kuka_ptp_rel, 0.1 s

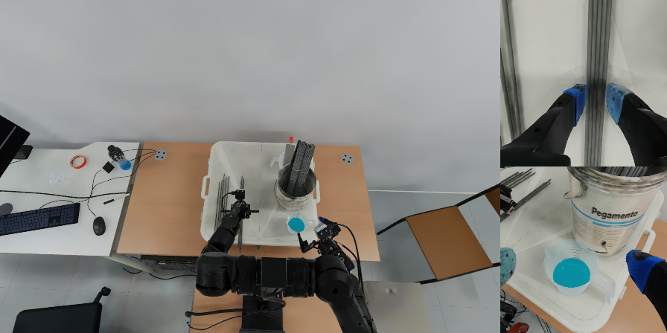R joints -44 30 12 115 16 25 -1, 222 -160 193, 80 45 -40, 52 -85 7, 93. L joints -23 -10 33 57 -29 21 51, 327 120 11, 31 1 -95, 2 -100 0, 17. Camera -81 45 1240, 47 3 -88, 4 -100 -1

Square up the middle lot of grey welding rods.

L: PTP_REL {A1 1.88, A2 -0.49, A3 0.21, A4 2.34, A5 0.29, A6 1.00, A7 0.01}
L: GRIP(11.8)
